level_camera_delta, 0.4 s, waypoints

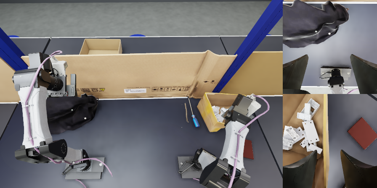R 491 754 302, 63 71 32, 52 -8 -85, 48. L -363 605 377, -2 88 47, 100 0 3, 87. Camera 922, 0 85 53, 100 0 0

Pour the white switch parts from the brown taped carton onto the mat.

R498516502500499502499 L500500500
